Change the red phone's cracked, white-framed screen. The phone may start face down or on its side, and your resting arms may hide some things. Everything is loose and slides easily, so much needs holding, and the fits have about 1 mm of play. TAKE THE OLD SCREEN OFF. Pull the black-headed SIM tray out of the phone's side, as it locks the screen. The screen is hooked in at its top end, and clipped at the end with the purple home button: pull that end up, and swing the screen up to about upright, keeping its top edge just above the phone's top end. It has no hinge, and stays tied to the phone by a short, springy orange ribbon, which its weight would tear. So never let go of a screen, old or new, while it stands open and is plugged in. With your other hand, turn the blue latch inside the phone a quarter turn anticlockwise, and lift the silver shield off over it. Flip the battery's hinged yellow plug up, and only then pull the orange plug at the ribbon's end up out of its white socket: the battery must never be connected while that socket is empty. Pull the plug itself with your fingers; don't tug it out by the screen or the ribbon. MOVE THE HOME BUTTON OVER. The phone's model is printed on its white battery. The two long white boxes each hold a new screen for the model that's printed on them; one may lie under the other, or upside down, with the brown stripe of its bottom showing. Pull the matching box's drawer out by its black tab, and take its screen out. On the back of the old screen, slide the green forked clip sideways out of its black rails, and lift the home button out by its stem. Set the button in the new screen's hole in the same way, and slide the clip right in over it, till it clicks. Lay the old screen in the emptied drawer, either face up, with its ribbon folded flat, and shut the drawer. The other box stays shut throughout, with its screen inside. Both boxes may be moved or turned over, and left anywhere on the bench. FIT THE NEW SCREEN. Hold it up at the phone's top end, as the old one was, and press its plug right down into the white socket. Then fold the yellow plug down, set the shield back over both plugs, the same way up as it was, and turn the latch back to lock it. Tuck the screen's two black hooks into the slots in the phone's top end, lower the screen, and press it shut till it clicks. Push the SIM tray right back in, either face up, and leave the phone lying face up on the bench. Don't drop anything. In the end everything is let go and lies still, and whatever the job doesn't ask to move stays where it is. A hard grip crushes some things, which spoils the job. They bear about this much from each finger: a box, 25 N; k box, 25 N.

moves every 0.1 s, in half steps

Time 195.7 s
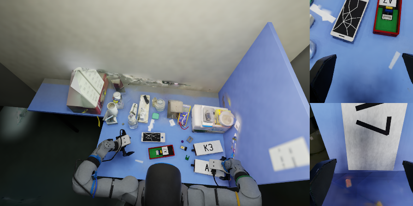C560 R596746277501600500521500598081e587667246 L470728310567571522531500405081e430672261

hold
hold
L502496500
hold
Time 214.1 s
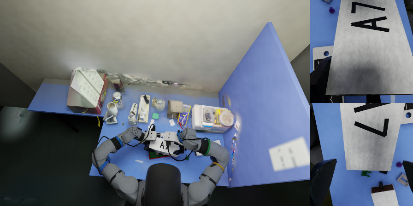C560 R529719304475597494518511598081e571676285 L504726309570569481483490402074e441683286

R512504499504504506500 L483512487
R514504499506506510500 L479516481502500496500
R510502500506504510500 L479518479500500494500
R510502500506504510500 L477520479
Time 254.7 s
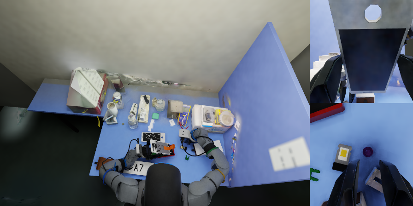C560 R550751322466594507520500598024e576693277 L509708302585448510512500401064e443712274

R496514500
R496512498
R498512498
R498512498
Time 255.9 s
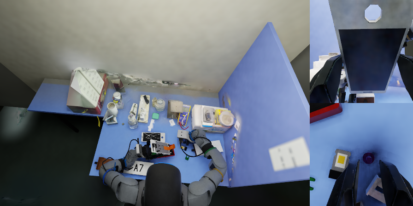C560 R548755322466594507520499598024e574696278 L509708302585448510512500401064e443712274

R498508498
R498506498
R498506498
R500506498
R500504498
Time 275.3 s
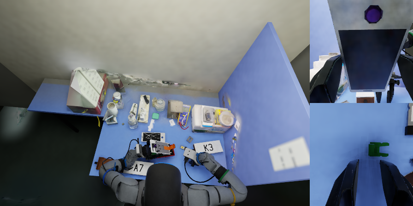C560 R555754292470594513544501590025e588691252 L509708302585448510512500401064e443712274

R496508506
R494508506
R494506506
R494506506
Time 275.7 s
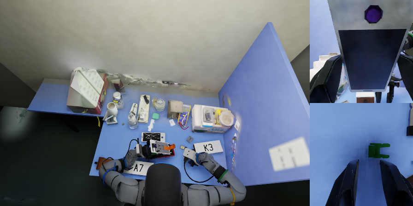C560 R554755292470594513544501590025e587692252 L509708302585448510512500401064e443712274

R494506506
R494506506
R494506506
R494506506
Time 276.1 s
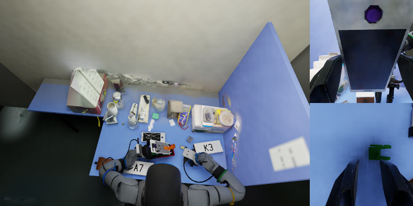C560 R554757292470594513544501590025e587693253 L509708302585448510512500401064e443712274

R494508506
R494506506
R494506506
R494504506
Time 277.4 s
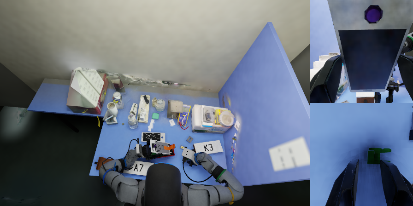C560 R553758293470594514544501590021e587695253 L509708302585448510512500401064e443712274

R498500500502500500480
R498500500500500500490
hold
hold
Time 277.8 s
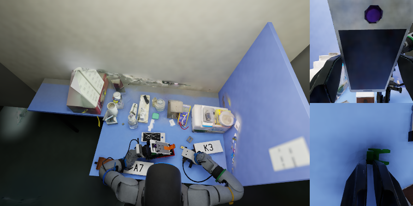C560 R553758293470594515543500590007e587695253 L509708302585448510512500401064e443712274

hold
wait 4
R494466500500496504500
R488434499502494508500
R464406498505486522500
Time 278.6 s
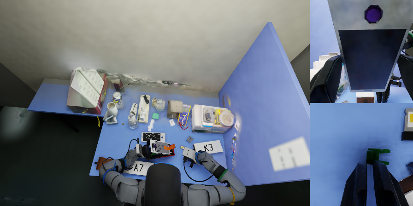C560 R553752294468594515541500591007e588691253 L509708302585448510512500401064e443712274

R442400497506480534500
R430400497506474542500
R430400497506474542500
R430400495506474544500
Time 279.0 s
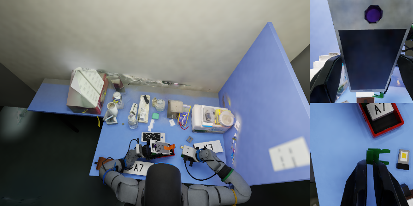C560 R542736293447584512528505596007e589686252 L509708302585448510512500401064e443712274

R432398495506474542500
R432396497508474544500e498506508
R434396497506474542500e497516516
R436398495506474542500
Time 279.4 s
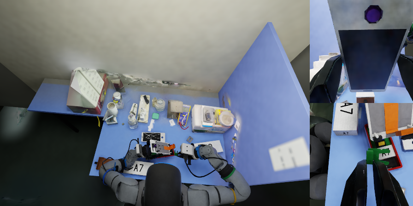C560 R530718293426567505511505599007e588686254 L509708302585448510512500401064e443712274

R440400495506476540500
R440402493504476542500
R440402495504476542500
R432416493502478538500
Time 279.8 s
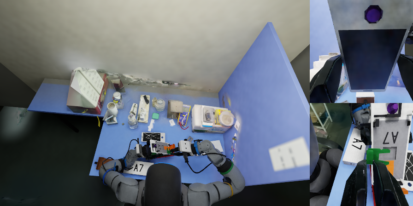C560 R519702292413548494494501600007e586688261 L509708302585448510512500401064e443712274

R426432491500482534500
R443466491497490520500
R468492494494496510500
R486504497
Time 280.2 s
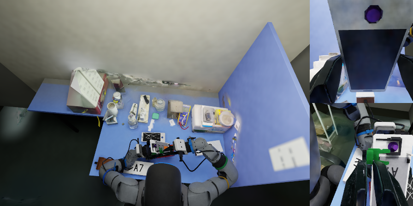C560 R510696291408538489488500599007e583691268 L509708302585448510512500401064e443712274

R486502497
R488500499
R488500497
R490500496
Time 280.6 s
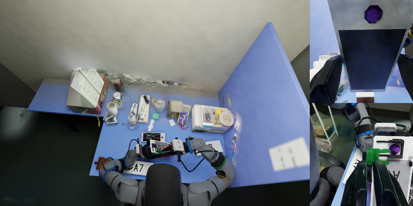C560 R508697291408538489488500599007e582692269 L509708302585448510512500401064e443712274

R490500496
R490500496
R490500496
R490498496
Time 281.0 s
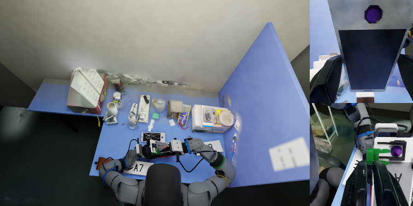C560 R507697291408538489488500599007e582692270 L509708302585448510512500401064e443712274

R490498496
R490498498
R490500498
R492500496
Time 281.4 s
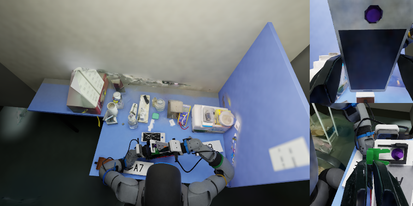C560 R505698290408538489488500599007e581693271 L509708302585448510512500401064e443712274

R492500496
R492498496
R494498498
R496498498
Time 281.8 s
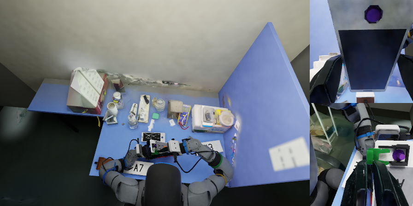C560 R504698290408538489488500599007e580693271 L509708302585448510512500401064e443712274

R498496498
R498496500
R498496500
hold
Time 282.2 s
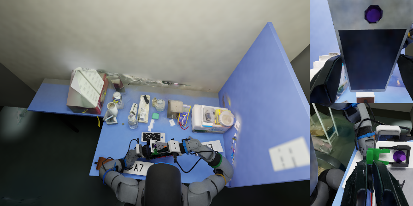C560 R504698290408538488487500599007e580693271 L509708302585448510512500401064e443712274

hold
hold
hold
R498502502
R498502504
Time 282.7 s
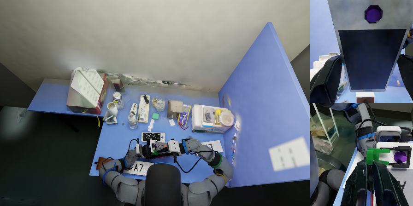C560 R504698290408537487487501599007e580693272 L509708302585448510512500401064e443712274

R496504506502502500500
R496504506
R498504508
R498504510
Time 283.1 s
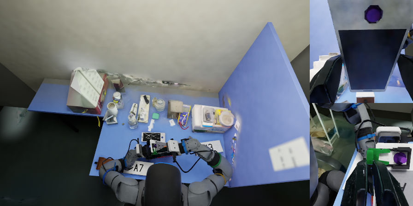C560 R503698290408537488487501599007e580694272 L509708302585448510512500401064e443712274

R501502512
R500502510
R500502508
R500502510
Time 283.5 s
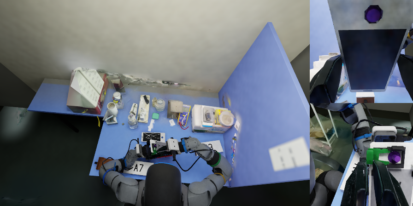C560 R503698292408537489488501599007e579694273 L509708302585448510512500401064e443712274

R500500510
R501500512
R500500510
R500502510
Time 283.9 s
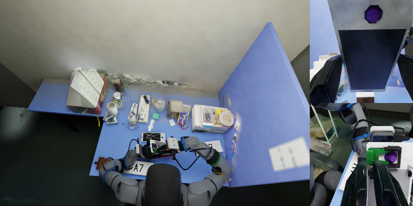C560 R503698293408537488488502599007e579694274 L509708302585448510512500401064e443712274

R500500510
R498500510
R499500512
R501500512
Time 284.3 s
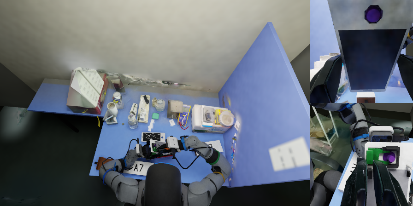C560 R503698294408537487487502599007e578694274 L509707302585448511513500401064e443712274

R500500510
R500500510
R501500512
R501500512
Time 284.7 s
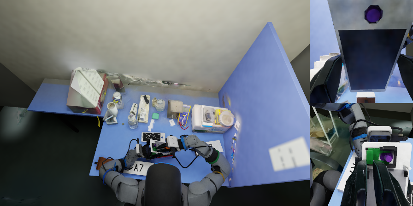C560 R503698295408537487487502599007e578693275 L509707302585448511513500401064e443712274

R499500512
R499500514
R500500510
R500500508
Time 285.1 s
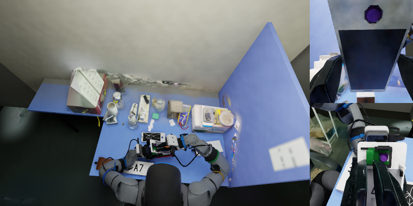C560 R502698296408537487487502599007e577693275 L509708302585448511513500401064e443712274

R500498506
R500498506
R500498506
R500498506
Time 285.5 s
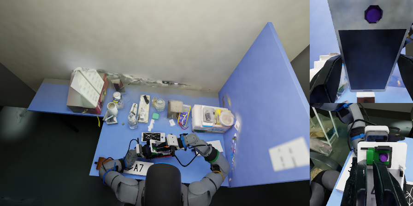C560 R502698296408537487487502599007e577693276 L509708302585448511513500401064e443712274

R500498504
hold
hold
R500500504
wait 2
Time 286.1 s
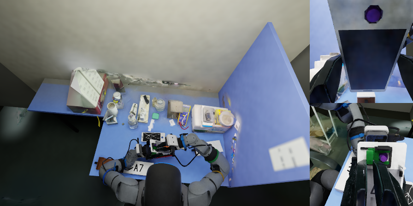C560 R502698296408537488487501599007e577693276 L509708302585448511513500401064e443711274

hold
hold
L492510500500500508490
L482518501499500518490
L476524501497500524490
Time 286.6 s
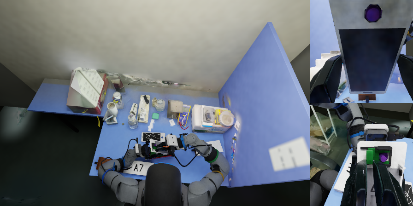C560 R502698297408537488488500599008e577693276 L507708302587452511513501401064e441710274

L476528501495500524490
R502500498500498500505 L478532501493498524490
R502498496500498500505 L476536503491498528490
R502498494 L472536503491498530490
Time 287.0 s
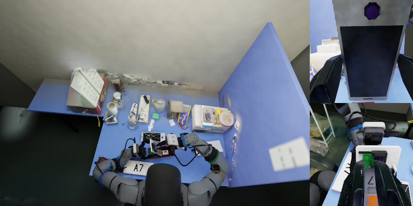C560 R503698298408537490489499599011e577693276 L503713302594467511512501401064e437705273

R502502492 L476524505495498522490
R502502492498496496500 L478522505495498522490
R502502492 L476522507495498522490
R500502492 L472526507495496526490
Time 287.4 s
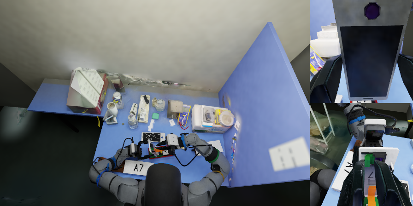C560 R503698298408538490489499599011e578693276 L499717303597480512512501401064e435700271

R500504492 L476524505497496522490
R510498494 L478526505497496520490
R518492497 L480528507497498518490
R526486499 L478532509497496520490
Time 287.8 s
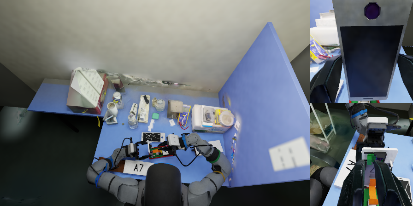C560 R505697297409539489488499599011e578692275 L496721302599492511511500401064e433697271

R526484501 L476534509497496520490
R520486501 L480526507499496516490
R520498505500498496524 L486528509498496510490
R522510507502500490524 L490530508500496506490
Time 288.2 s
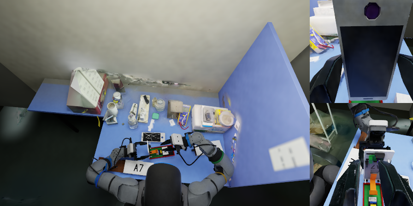C560 R509696297409540488487500599027e580690273 L494726303599499511511500401064e433697271

R527520511503500484514 L492536508500496504490
R529524513503502482500 L492536504
R523520511503500484500 L492530504
R513524511503502484500 L492518506
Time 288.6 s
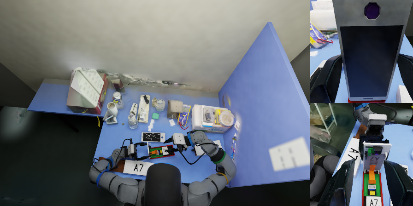C560 R513699298413548488487500599035e581688272 L494731303599500511511501401064e435701271

R505530512503500482500 L492508506
R503538512501502478500 L494504504
R503540512501502478500 L494502504
R502534510501502480500 L494502504
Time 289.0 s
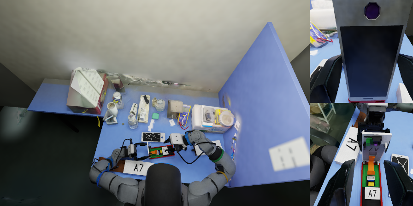C560 R513704300419557489486500599035e580687274 L494731303599501510510501401064e435701271

R502534510503502480500 L494502504
R502536510503502480500 L496502504
R503540512503502478500 L496502502
R501540512503500478500
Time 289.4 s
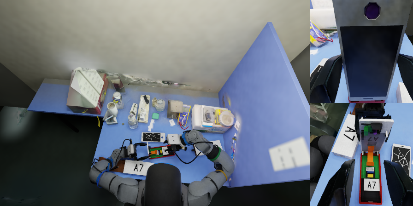C560 R513710301426566490486500599035e579686276 L494732303599501511511501401064e435701271

R502534510503502480500
R503534512501502480500
R503534512503502480500
R503538512503502480500
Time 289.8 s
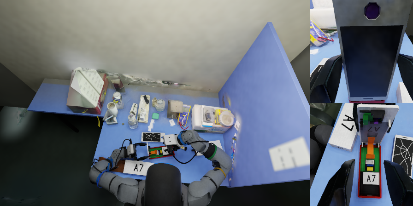C560 R513715302434574490486500599035e576686279 L493732303599501512512501401064e435701271

R505540514503504478500
R503534512503502480500
R500534510503502484500
R500536510503502486500
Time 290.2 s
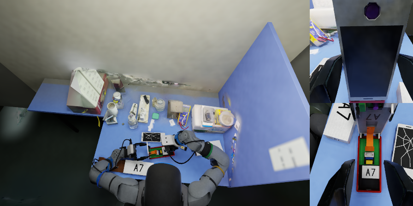C560 R513721303442581491487501599035e574686282 L493732303599501512512501401064e435701271

R498536510503502486500
R498536508503502486500
R498536510503502488500
R496536510503500488500
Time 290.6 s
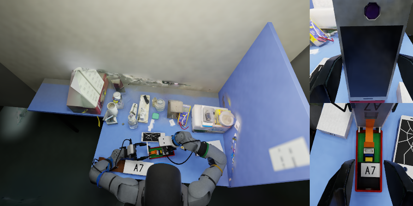C560 R513727304447584492487502599035e572687283 L493732303599501512512501401064e435701271

R496534510503500488500
R498524508504500490500
R498522506504502494500
R496520506
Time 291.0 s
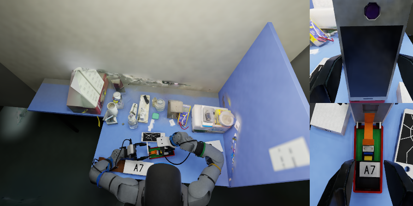C560 R512731305451587492487501599035e570689284 L493732303599501512512501401064e435701271

R494522504
R496522504
R494522502
R494520502
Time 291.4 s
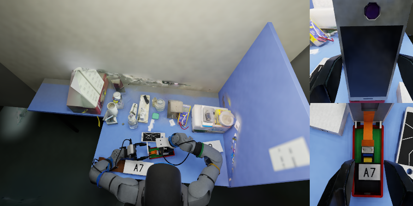C560 R511734305451587493488501599035e569691285 L493732303599501512512501401064e435701271

R494518502
R496516502
R496514502
R496514502
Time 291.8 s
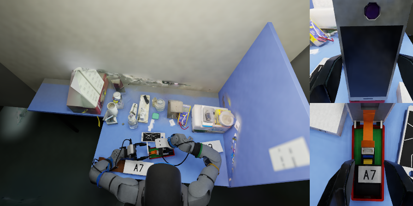C560 R510737305451587493488501599035e568692285 L493732303599501512512501401064e435701271

R496512502
R498512502
R498510502
R496510502
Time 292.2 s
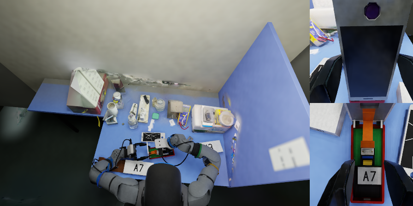C560 R510738305451587493488501599035e568693285 L493732303599501512512501401064e435701271

R496510500e494516498
R496510500
R496508504
R496506504
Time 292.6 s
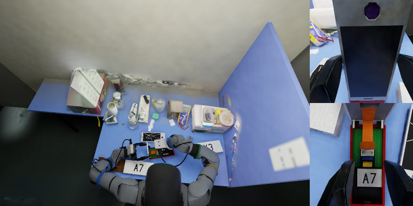C560 R509740305451587494488501599035e567695284 L493732303599501512512501401064e435701271

R496508502
R496508502
R496508502
R498508500
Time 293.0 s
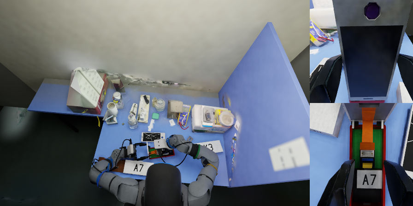C560 R509741305451587493488501599035e566696284 L493732303599501512512501401064e435701271

R498506500
hold
hold
hold
R496508498500498510500
